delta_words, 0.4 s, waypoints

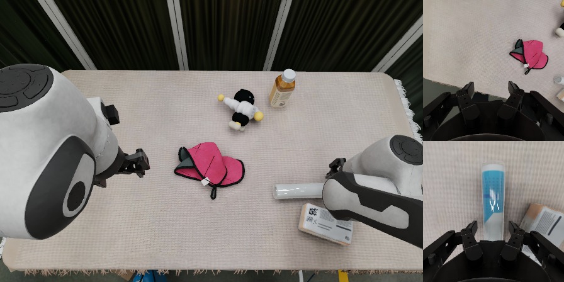R 385 769 178, 1 100 0, 3 0 -100, 66. L -189 530 146, 0 100 -1, 96 0 28, 72. Camera 812, 1 92 40, 100 -1 0

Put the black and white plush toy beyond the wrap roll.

R left 49 up 81 away 51 ccw 13 open 19 L right 0 tipaway 0 open 1
